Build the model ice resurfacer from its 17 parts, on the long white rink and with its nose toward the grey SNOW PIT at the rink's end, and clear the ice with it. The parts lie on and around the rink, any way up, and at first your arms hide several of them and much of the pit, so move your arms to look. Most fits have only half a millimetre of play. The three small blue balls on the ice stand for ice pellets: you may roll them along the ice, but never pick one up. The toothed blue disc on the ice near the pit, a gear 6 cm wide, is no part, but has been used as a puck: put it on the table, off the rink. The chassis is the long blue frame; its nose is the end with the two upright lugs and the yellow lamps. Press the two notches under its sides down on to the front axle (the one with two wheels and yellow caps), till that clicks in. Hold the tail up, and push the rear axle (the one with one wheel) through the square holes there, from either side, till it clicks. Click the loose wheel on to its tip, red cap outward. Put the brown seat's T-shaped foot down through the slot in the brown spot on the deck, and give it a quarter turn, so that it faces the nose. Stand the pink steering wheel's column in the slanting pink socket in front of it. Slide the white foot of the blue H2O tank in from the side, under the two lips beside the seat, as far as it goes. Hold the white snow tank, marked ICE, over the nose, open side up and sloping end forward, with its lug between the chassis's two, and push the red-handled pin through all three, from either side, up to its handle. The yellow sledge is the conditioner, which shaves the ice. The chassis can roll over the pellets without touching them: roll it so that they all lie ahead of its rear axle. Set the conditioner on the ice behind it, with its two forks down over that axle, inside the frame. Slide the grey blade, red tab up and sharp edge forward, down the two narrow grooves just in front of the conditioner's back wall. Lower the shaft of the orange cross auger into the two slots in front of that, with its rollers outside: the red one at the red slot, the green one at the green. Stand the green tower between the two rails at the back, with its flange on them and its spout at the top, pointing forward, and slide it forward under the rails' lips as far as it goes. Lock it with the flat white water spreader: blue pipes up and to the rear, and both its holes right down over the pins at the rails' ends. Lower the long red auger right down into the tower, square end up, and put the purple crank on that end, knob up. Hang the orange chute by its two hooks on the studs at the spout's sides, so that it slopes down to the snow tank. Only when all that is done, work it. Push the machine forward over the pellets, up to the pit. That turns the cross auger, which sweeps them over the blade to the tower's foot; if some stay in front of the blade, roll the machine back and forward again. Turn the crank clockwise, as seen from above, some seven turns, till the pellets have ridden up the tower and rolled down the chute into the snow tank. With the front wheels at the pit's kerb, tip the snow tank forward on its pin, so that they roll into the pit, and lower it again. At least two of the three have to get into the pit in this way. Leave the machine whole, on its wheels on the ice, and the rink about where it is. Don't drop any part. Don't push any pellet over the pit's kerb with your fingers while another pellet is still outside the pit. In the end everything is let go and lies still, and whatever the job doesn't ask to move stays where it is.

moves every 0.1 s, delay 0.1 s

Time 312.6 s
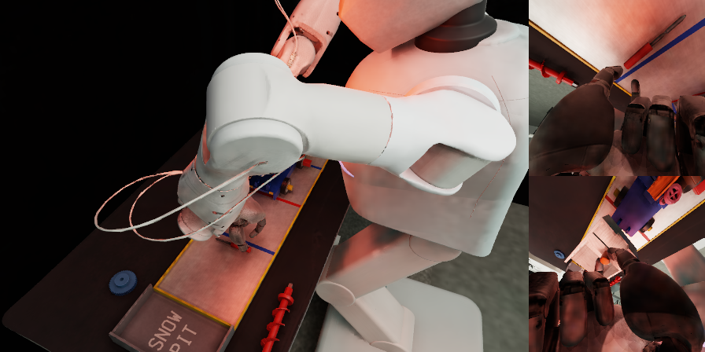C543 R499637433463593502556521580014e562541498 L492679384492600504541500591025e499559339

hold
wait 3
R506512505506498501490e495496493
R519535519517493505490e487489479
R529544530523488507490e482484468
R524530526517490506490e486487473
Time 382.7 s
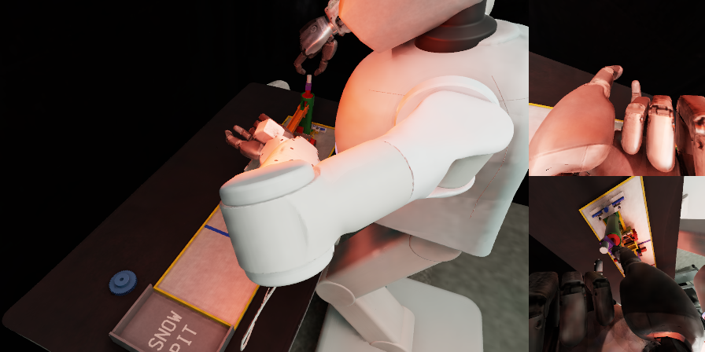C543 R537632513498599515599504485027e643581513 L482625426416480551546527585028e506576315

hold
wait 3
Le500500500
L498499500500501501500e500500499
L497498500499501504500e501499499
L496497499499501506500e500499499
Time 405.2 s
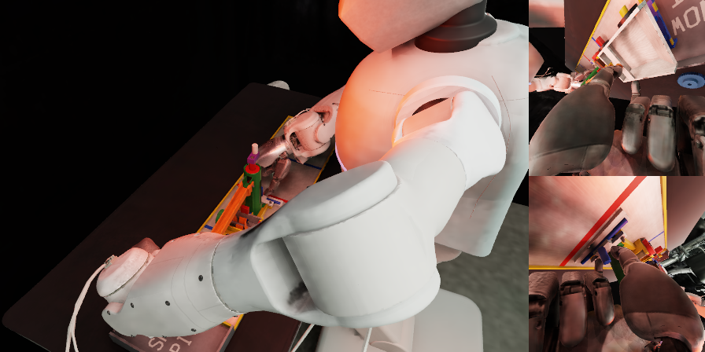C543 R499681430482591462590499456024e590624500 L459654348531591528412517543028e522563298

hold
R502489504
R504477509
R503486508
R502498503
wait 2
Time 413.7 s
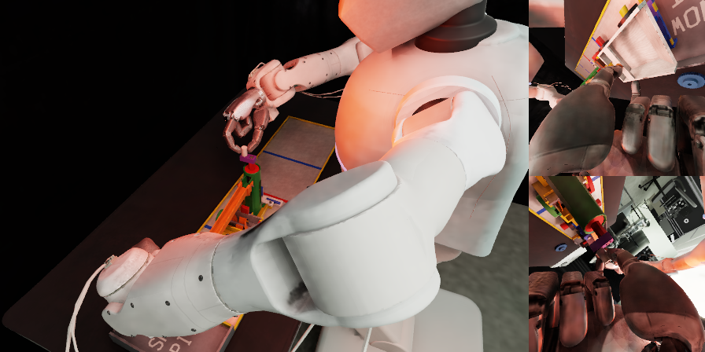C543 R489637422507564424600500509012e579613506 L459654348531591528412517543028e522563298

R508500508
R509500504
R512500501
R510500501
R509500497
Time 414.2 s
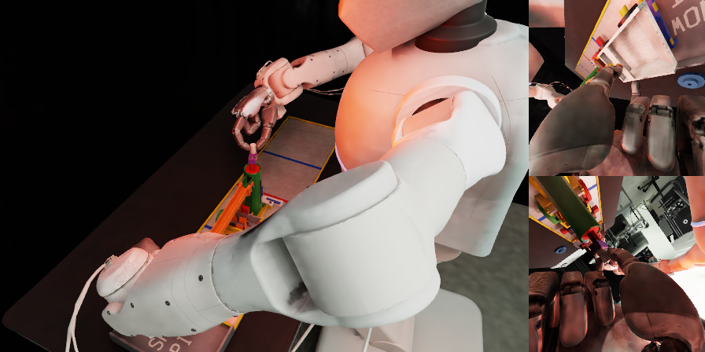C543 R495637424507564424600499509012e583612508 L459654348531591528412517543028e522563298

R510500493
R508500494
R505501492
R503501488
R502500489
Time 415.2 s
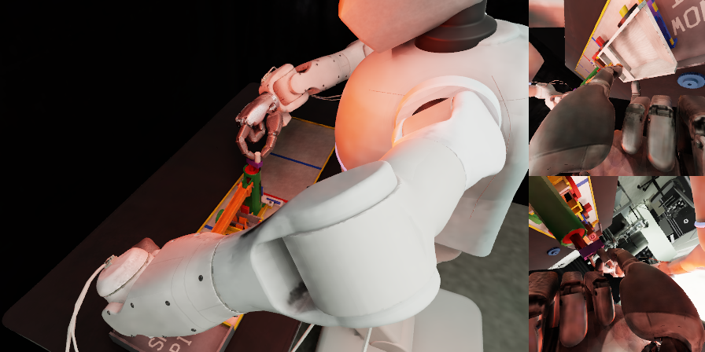C543 R496637415507564424600500509012e581614506 L459654348531591528412517543028e522563298

R490501495
R490501500
R489501504
R491501503
R493501506
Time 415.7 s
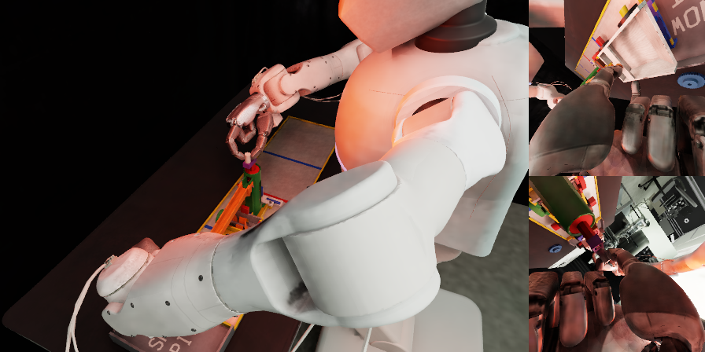C543 R491637415507564423600500509012e578614504 L459654348531591528412517543028e522563298

R493501511
R494501510
R498501511
R501501514
R502501511
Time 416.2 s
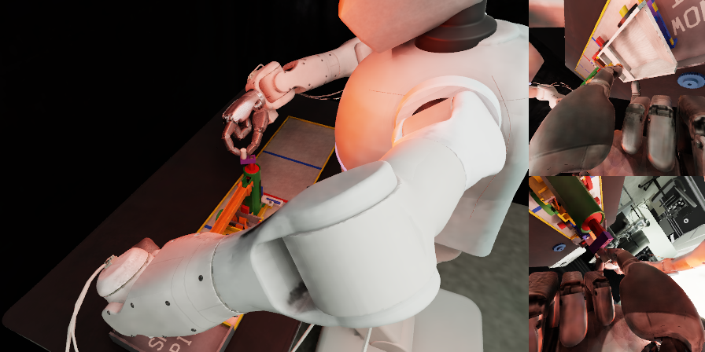C543 R489637421507564424600500509012e578613505 L459654348531591528412517543028e522563298

R505500509
R509500509
R508500507
R509500504
R513500501
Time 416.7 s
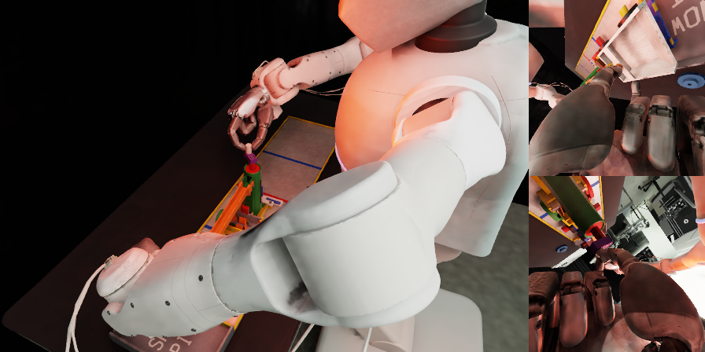C543 R493637424507564424600499509012e582612508 L459654348531591528412517543028e522563298

R510500501
R509500497
R510500493
R508501494
R504501492
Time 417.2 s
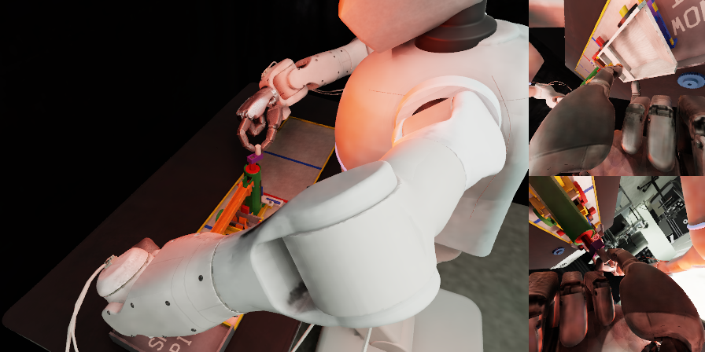C543 R498637422507564424600500509012e585612509 L459654348531591528412517543028e522563298

R503500488
R502500489
R498500490
R495500488
R495500490
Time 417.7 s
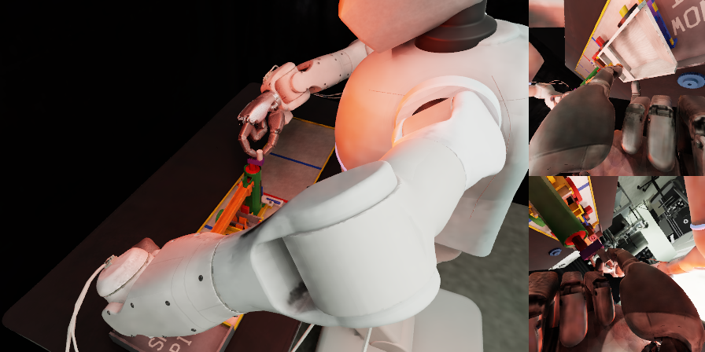C543 R498637416507564424600499509012e583614507 L459654348531591528412517543028e522563298

R492500493
R489501495
R491501496
R491500500
R488501503
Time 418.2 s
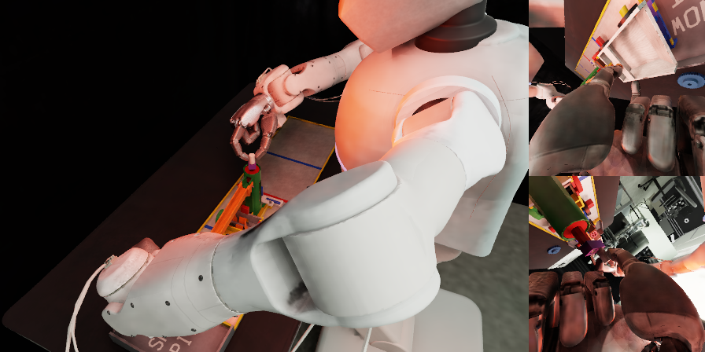C543 R493637414507564424600500509012e579615504 L459654348531591528412517543028e522563298

R490501503
R493501507
R493501511
R494501510
R498500511
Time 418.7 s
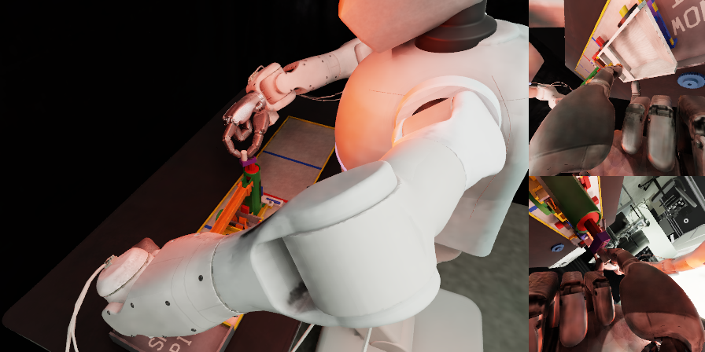C543 R489637418508564423600500509012e577614504 L459654348531591528412517543028e522563298

R501501514
R502501511
R505500509
R509500509
R508500507
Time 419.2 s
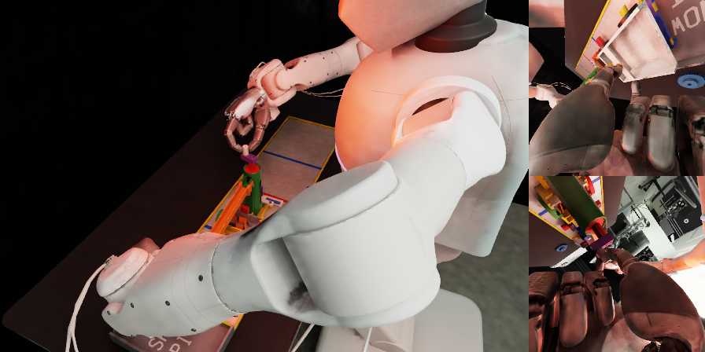C543 R491637423507564424600499509012e580612507 L459654348531591528412517543028e522563298

R509500503
R513500501
R510500501
R509500497
R510500493
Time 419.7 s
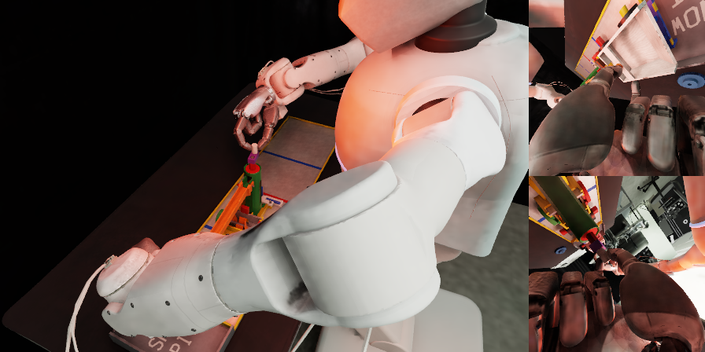C543 R496637423507564424600499509012e584612509 L459654348531591528412517543028e522563298

R508500494
R505501492
R503501489
R502500489
R499500490
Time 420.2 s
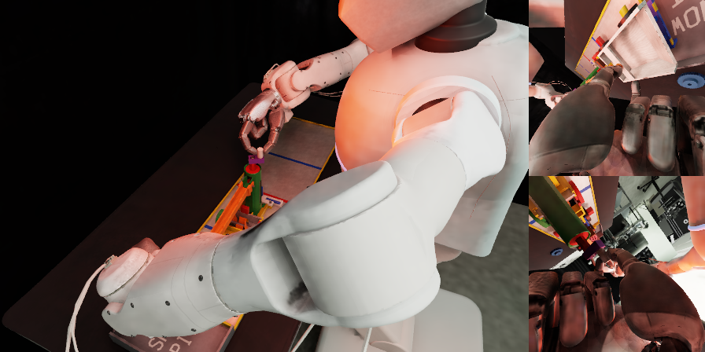C543 R499637419507564424600499509012e585613508 L459654348531591528412517543028e522563298

R496500491
R496500492
R497500493
R495501495
R494501497
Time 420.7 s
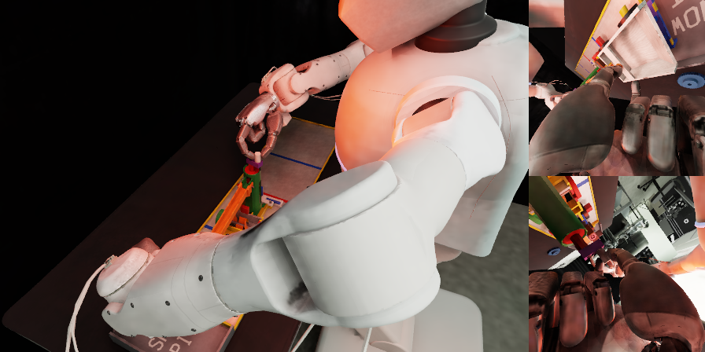C543 R497637415507564424600500509012e582614506 L459654348531591528412517543028e522563298

R495500498
R496500498
R496501498
R496501498
R497500498
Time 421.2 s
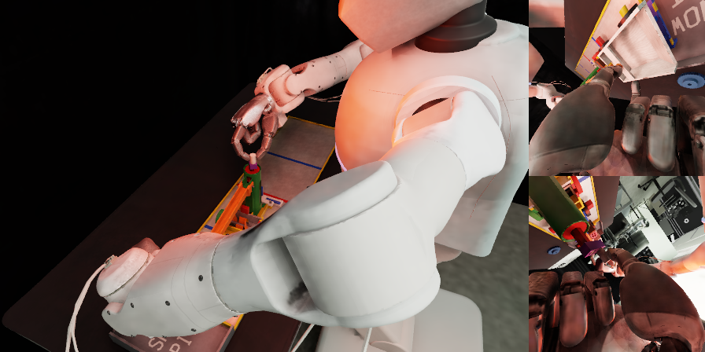C543 R494637414507564424600500509012e580615505 L459654348531591528412517543028e522563298

R498500500
R497501501
R497501501
R497500501
R497500501
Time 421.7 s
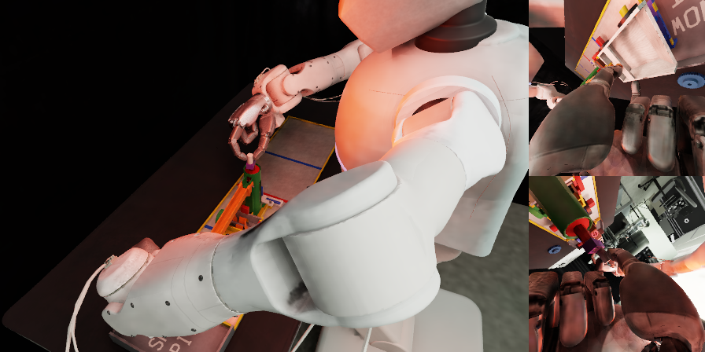C543 R493637414507564424600500509012e578615504 L459654348531591528412517543028e522563298

R497501501
R496501501
R496500501
R497500501
R498500501
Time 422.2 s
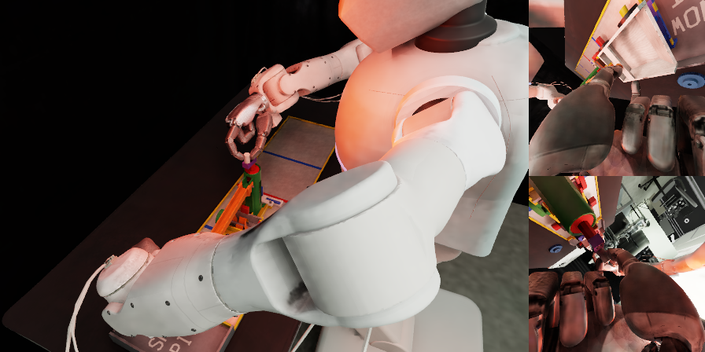C543 R491637415507564424600500509012e577615504 L459654348531591528412517543028e522563298

R499501501
hold
hold
hold
hold
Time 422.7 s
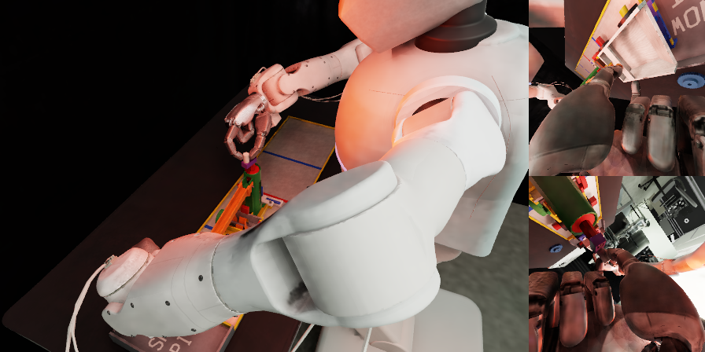C543 R490637415507564424600500509012e577614504 L459654348531591528412517543028e522563298

R497500505
R494500510
R494500510
R498500511
R501500513
